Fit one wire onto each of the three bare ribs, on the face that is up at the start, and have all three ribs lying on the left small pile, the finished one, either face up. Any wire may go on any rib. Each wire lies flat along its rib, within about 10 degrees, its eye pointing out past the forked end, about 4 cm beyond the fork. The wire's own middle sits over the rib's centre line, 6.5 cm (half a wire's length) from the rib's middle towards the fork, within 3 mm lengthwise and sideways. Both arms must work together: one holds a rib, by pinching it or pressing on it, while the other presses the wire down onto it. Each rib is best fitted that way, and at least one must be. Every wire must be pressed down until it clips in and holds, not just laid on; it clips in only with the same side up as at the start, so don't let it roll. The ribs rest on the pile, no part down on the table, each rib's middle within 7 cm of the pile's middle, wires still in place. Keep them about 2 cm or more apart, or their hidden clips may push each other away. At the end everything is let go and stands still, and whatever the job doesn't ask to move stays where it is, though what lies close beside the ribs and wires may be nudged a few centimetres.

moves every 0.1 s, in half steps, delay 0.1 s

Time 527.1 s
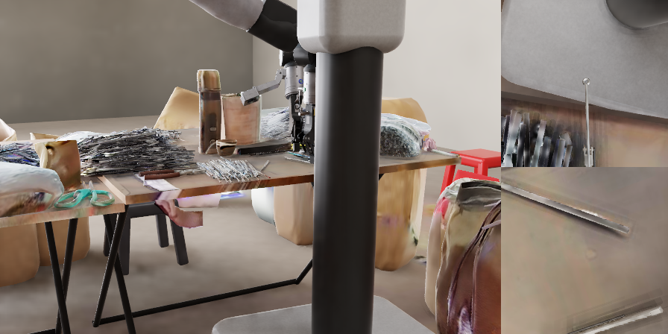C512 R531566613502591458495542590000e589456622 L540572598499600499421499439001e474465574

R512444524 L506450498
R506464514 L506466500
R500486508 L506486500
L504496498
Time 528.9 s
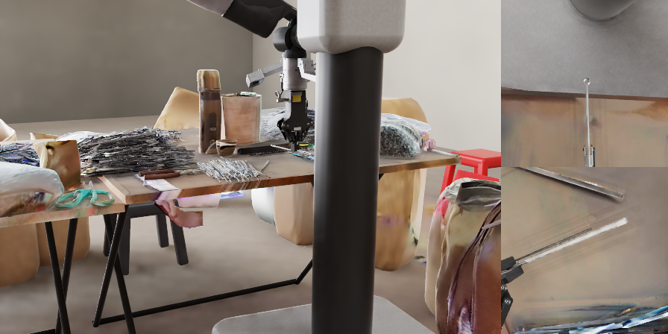C512 R534557617502591458496542591039e595449625 L527564593501600500414501450001e459457571

R508494504 L428498474500518502500
R510494504 L426498474498516500500
R510494504 L428498474498516500500
R510494504e500484504 L430500476500516502500
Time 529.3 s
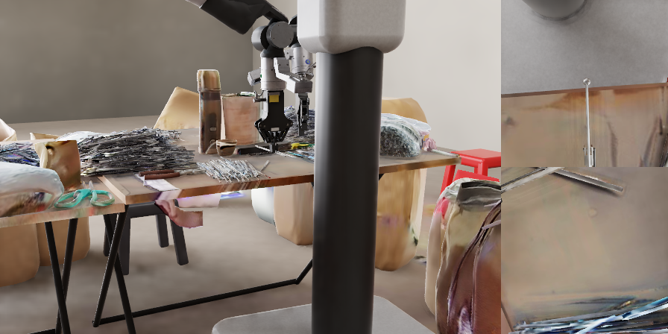C512 R535555618501591458496542591039e596448626 L514564588501600500408501461001e450450567

R512494506e500482506 L434502474500514502500
R512494510 L440502476500510500500
R508494506 L452502482500506500500e470492464
R510494504 L464512486e480508470
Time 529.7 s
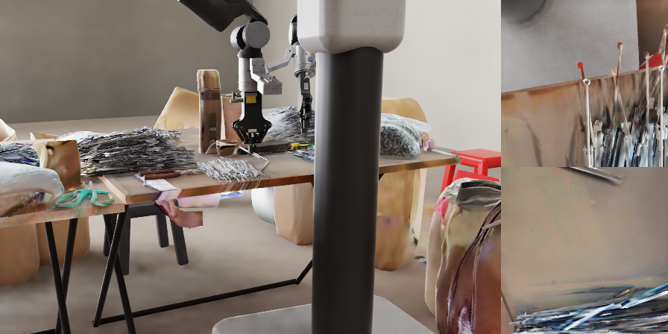C512 R537554619502591458496542591039e597445627 L501564584501600500405501470001e443445561

R510496504 L478520488
R508496504 L482522492
R506498502 L482516498
R506498502 L486516498
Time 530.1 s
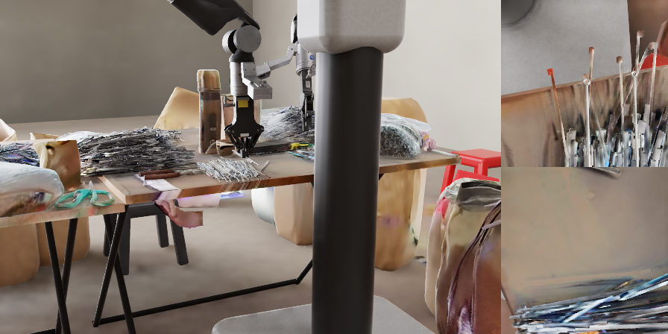C512 R538553619501591458496542591039e598444627 L498566582501600500404501471001e441446557

R506498502 L490518500e502518490
R506498502 L492520500e502520490
R506498502 L494518500
R506498500 L492516502
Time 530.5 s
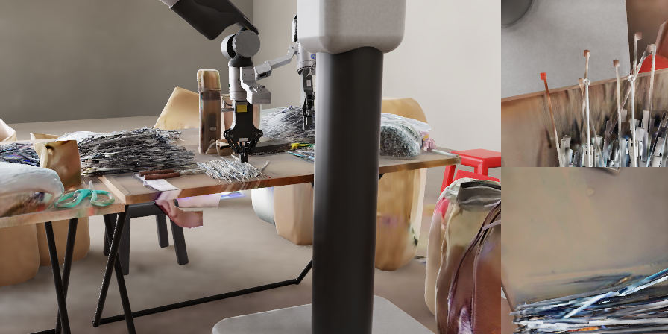C512 R539552620501591458496542591039e598443627 L497569581501600500404501471001e441449556

R504500500 L494512504
L494512504
L494508502500500502514
Re492490502 L494504502500500502507
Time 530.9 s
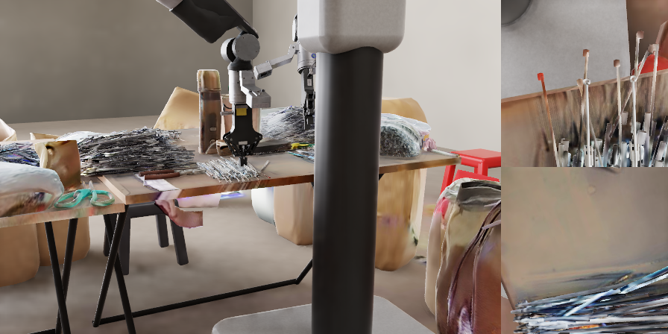C512 R539552620502591458496542591039e599443627 L497571581501600500404501471003e441450556

Re492490502 L494502502
L494502502
L494502502
L494502502
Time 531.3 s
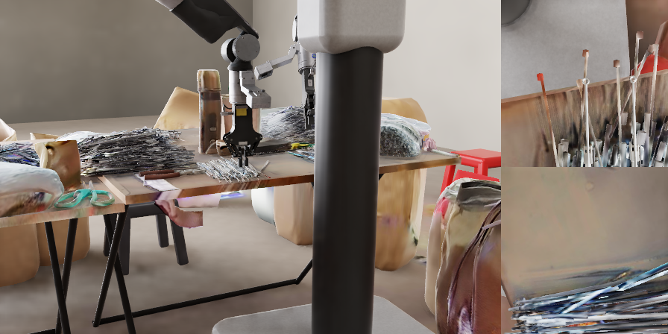C512 R540552620502591458496542591039e598442627 L497571581501600500404501471007e441450556

L494502502
L496502502
L496502502
L498502502
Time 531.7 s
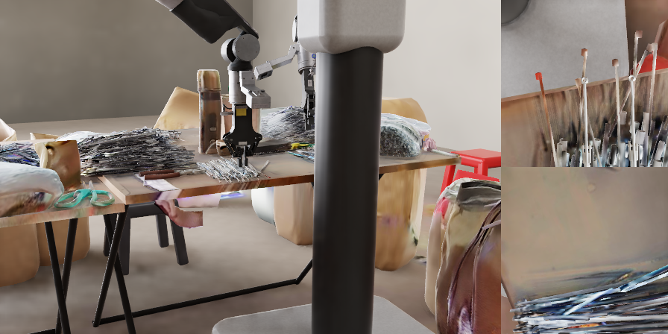C512 R540552620502591458496542591039e598442627 L497571581501600500404501471007e441450556

hold
hold
hold
L498480500
L498460500
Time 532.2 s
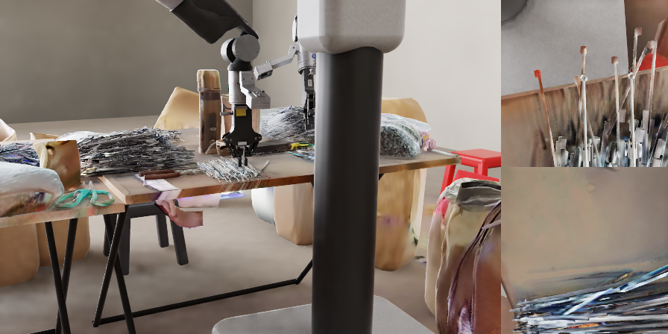C512 R540552620502591458496542591039e598442627 L496571582500600500404500471007e441449556

L504440510500500498533
L504428522500500498533
L500428532502502498522
L498432534502502498505
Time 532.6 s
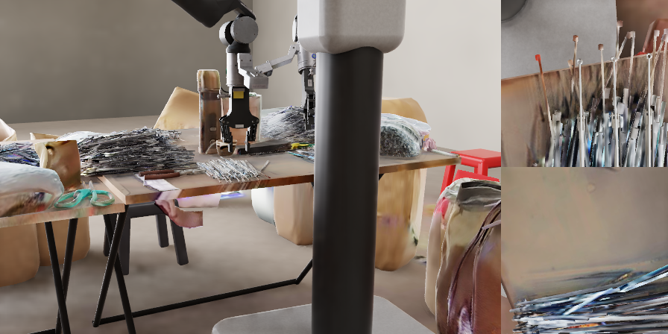C512 R540552620502591458496542591039e598442627 L495560584499600499405499470037e438444555

L500458522
L506484510e494500492
L508496496e496506492
L510498494
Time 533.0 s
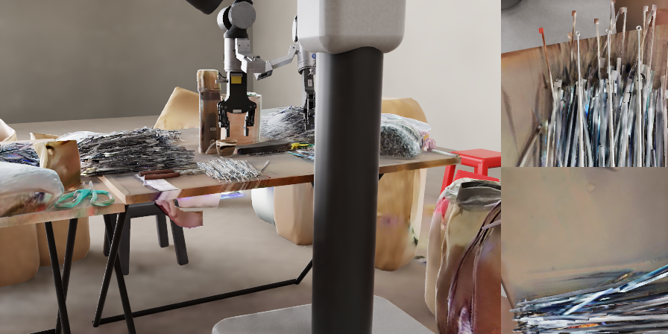C512 R540552620502591458496542591039e598442627 L493553588499600500404499470039e437440555

L508496496
L508496496
L506498498
hold
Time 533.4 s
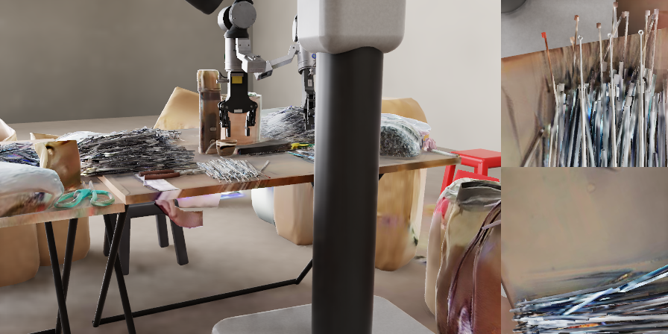C512 R540552620502591458496542591039e598442627 L494553588500600500404500471039e437440554

hold
hold
hold
hold
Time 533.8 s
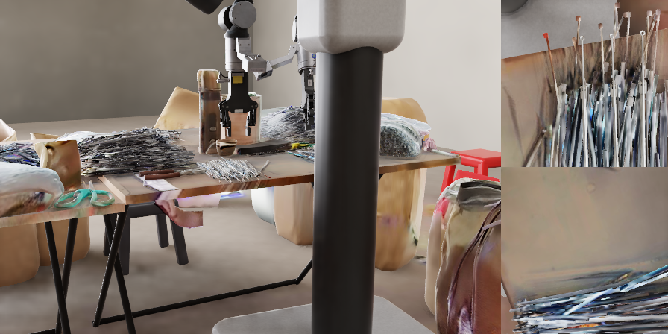C512 R540552620502591458496542591039e598442627 L494553588500600500404500471039e437440554

hold
hold
hold
hold
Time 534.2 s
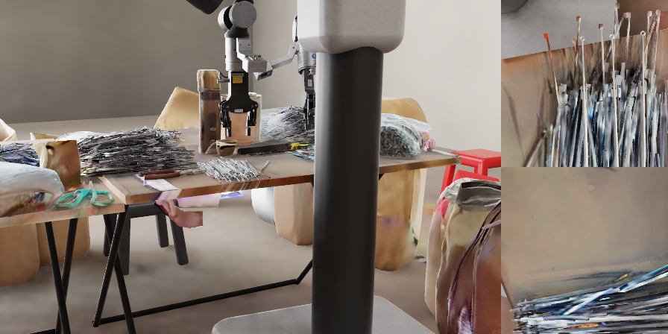C512 R540552620502591458496542591039e598442627 L494553588500600500404500471039e437440554

hold
hold
hold
hold
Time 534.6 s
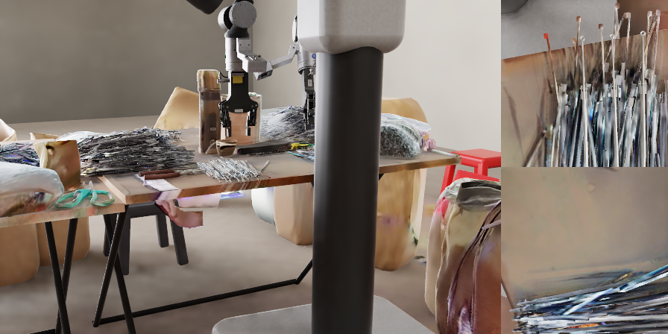C512 R540552620502591458496542591039e598442627 L494553588500600500404500471039e437440554

done
